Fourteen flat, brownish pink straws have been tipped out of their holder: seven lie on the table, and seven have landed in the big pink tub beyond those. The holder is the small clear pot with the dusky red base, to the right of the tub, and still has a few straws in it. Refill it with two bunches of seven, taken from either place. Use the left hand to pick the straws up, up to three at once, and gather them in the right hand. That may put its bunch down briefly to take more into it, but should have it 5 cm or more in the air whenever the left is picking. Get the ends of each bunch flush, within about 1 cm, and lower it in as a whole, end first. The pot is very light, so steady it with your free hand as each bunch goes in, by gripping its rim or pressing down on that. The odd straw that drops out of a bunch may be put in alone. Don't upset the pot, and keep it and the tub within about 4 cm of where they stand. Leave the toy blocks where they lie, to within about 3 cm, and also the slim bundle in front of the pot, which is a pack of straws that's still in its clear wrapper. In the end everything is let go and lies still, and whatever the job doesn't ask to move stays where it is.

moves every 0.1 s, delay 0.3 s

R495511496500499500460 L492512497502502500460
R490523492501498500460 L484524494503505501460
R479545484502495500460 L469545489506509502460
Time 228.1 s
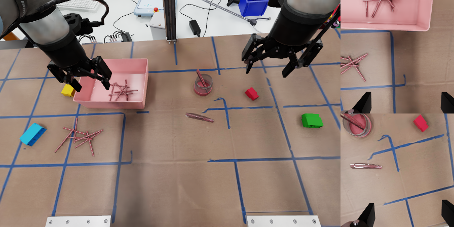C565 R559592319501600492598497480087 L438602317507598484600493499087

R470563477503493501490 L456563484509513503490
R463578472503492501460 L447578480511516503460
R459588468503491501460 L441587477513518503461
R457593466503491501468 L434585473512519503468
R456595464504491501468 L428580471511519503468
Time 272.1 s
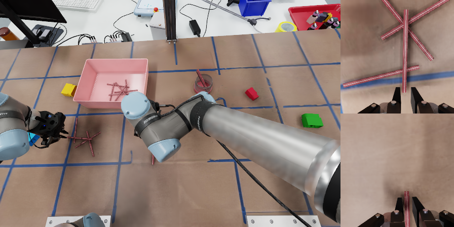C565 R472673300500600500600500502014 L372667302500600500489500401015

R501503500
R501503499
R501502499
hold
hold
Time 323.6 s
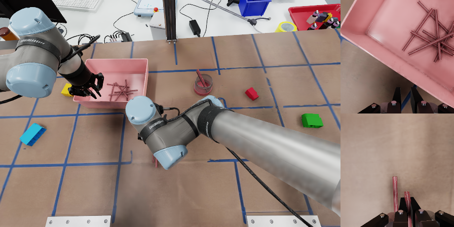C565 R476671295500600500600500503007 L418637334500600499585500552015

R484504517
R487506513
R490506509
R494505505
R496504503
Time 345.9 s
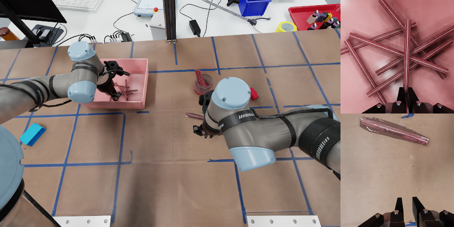C565 R529657296499600499600501503016 L422674350500600499585500448006

L500413501
L500422501
L500433500
L500454500
L500471500
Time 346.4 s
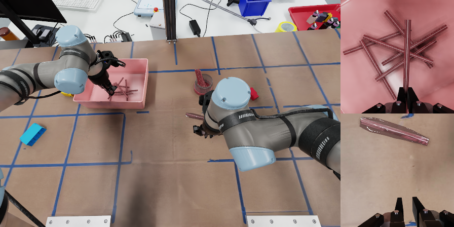C565 R529657296499600499600501503016 L422655350500600499585500448006

L500483501
L500491501
L500495501
hold
hold
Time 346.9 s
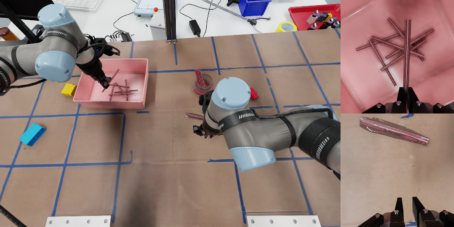C565 R529657296499600499600501503016 L422644350500600499585500448006

L500502500
L500503500
L500503500
L500503500
L501503499
L501502499
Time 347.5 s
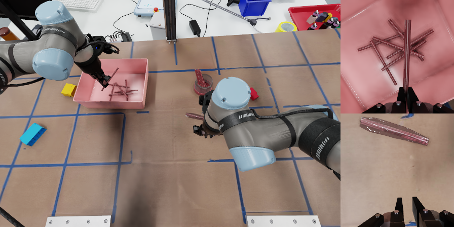C565 R529657296499600499600501503016 L422643351500600500585500448006

hold
hold
hold
hold
hold
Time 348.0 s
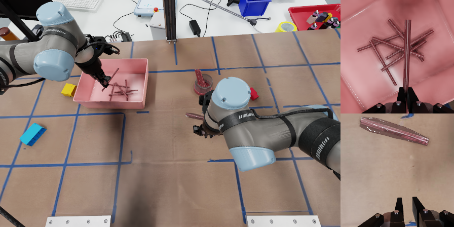C565 R529657296499600499600501503016 L422644351500600500585500448006

L508499488500497500494
L516499477499495500494
L531499455498490501494
L544498437498487501494
L554498423497484502494
L561498414496482502494
L563501410496481502494
L564503408496480502494
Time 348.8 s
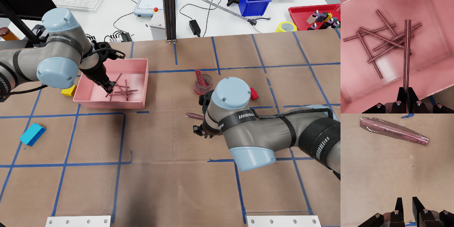C565 R529657296499600499600501503016 L430644339500600497590499455006

L562518409496480502494
L560531412496480502494
L559544415496480501494
L558553417496480501494
L555556420496481501494
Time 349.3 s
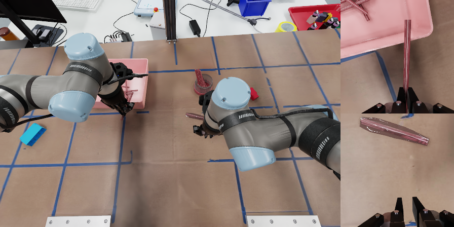C565 R529657296499600499600501503016 L449646312498600492597500475006

L553557423496481501494
L544552436496484500494
L536547448497487500494
L524539465498491500494
L515533479499495500494
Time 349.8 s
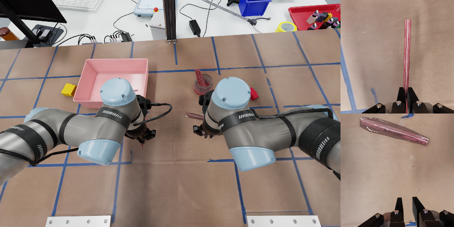C565 R529657296499600499600501503016 L466663288499599488600500495006

L508525489
L504518495
L502511498
L501506499
L500503500
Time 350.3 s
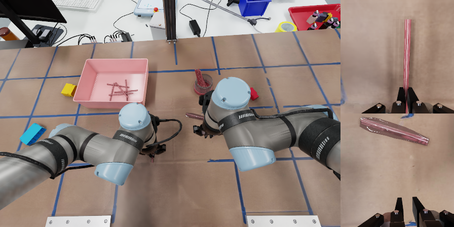C565 R529657296499600499600501503016 L472672279500599486600500502006

hold
hold
hold
hold
hold
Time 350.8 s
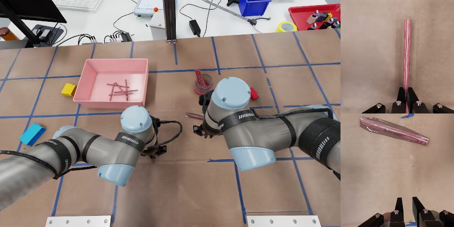C565 R529657296499600499600501503016 L472675279500599486600500502006

L500498500500500500514
L500497500500500500510
L499486504500499500510
L497474509500498500510
L488457529503493500500
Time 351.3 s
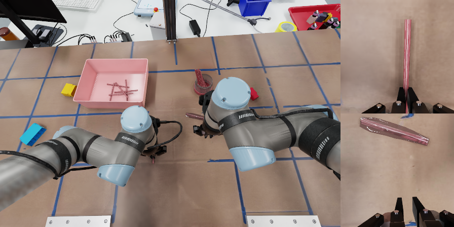C565 R529657296499600499600501503016 L472675279500599486600500502006

L478444547506487501500
R490501500 L469433564509482501500
R480503500 L462426575510478502500
R451507501 L457427583511476502500
R426511501501501499500 L455430588510475502500
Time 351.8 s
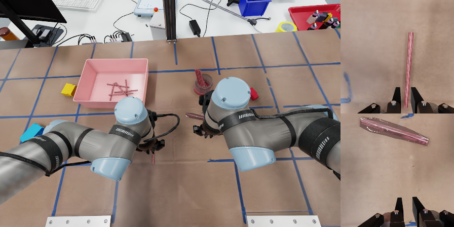C565 R529657296499600499600501503016 L469664286501599489600500509015

R404514502 L451449595508475502500
R391517502 L448466600505475502500
R386518501 L445482605503475501500
R386518500 L443493607501475501500
R399521499 L445498604501476500500
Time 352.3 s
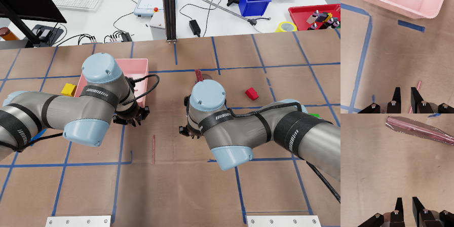C565 R511659297500600500600500502016 L456645313500600499594500533015

R413523498 L447501599500477500500
R433523498 L457502581500481500500
R449522499 L466502564500485500500
R467516499 L477502542500490500500
R480510500 L486501525500494500500
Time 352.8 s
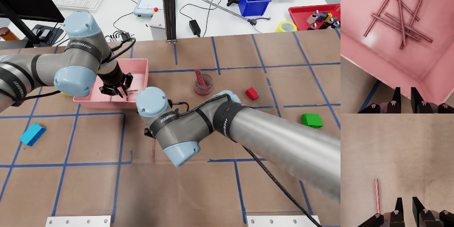C565 R480665297500600500600500502016 L440643343500600500583500555015

R489506500 L493501513500497500500
R495503500 L497500506
R497501500 L499500503
hold
hold
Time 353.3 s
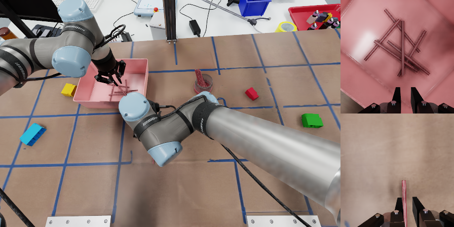C565 R472669296500600500600500502016 L435644354500600500578500562015

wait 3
R501504506 L500513500
R501508511 L500526500
R501513512 L500547501
R501516512 L500563501
R501515508 L500561501
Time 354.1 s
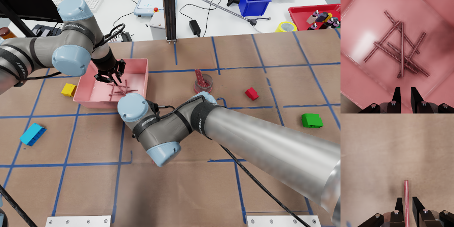C565 R472670297500600500600500502016 L434645354500600500578500562015

R501513505 L500555501
R501509503 L500538500
R501506502 L500524500
R501504501 L500514500
R501502500 L499507500
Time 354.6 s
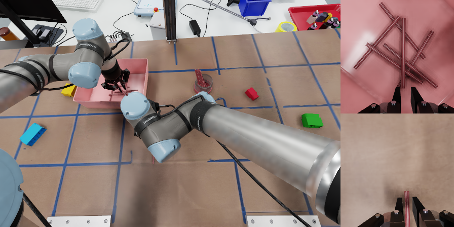C565 R472674300500600500600500502016 L435661355500600500578500562015

L499504499
L499502499
hold
hold
hold
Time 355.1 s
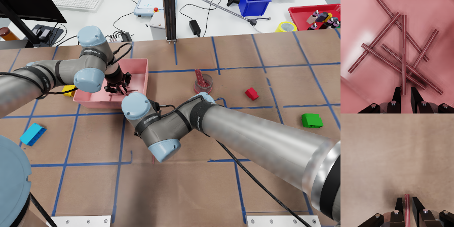C565 R472674300500600500600500502016 L434665355500600500578500562015

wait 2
R500500500500500500487 L501503500
R499500500500500500487 L501507500
R499500500500500500487 L501513501
R499500500 L501519501
R499498500 L501519500
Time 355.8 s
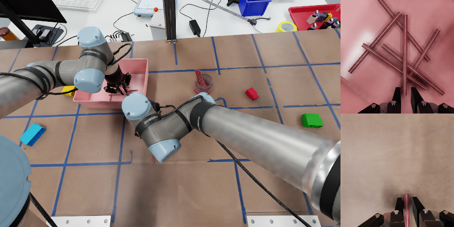C565 R472675300500600500600500502016 L434665354500600500578500562015

R499496501 L501518500
R503485501 L501514500
R507473500 L501511500
R523460499 L501508500
R537452499 L501505500
